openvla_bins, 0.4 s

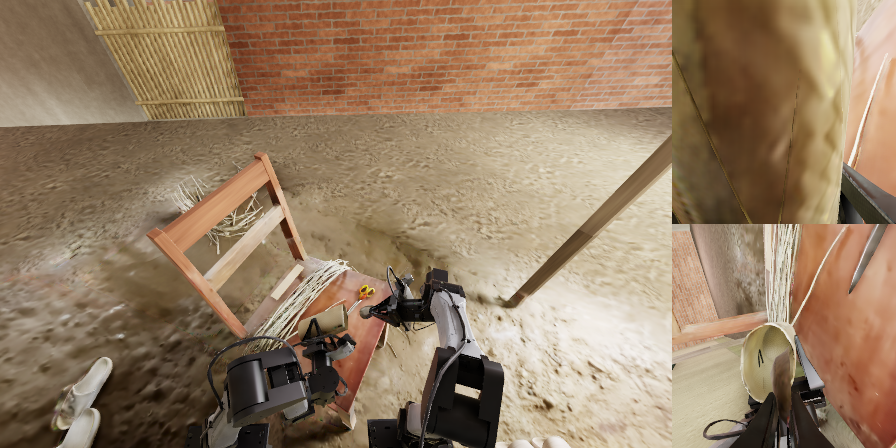R 110 246 750, -82 20 53, 49 73 48, 9. L -49 307 797, -10 -70 71, 48 59 65, 60. Camera 881, -2 -68 -74

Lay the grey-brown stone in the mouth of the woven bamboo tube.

125 127 124 127 129 128 10 128 127 127 128 128 127 150
